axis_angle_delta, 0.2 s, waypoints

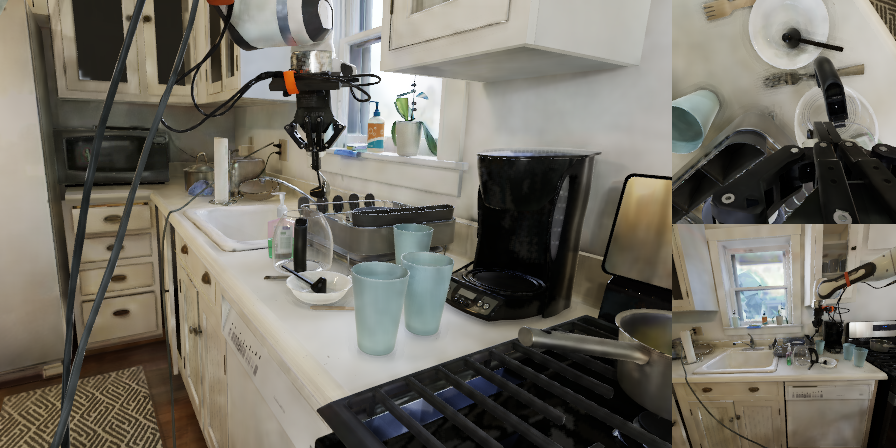R 695 24 267, 7 -3 -100, -29 96 -5, 4. Camera -78 -447 337, 86 47 -21, 48 -88 3

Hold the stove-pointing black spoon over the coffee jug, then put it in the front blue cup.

position: -3.0 -2.9 0.4; rotation: -0.41 0.90 0.13 3.5; gripper: 0.0
